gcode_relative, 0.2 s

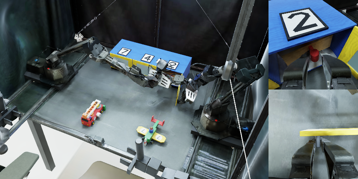R 77 -282 41, -6 45 -89, 99 15 1, 8. L 211 -173 71, 86 -39 -34, -40 -91 2, 18. Camera -963 -468 1076, 67 30 -68, 41 -91 0

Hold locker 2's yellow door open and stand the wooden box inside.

T1 G91 G1 X0.0 Y0.0 Z0.0 A0.0 B0.0 C0.0 S4.5
T2 G91 G1 X0.9 Y0.2 Z-0.3 A0.0 B0.0 C0.0 S0.0
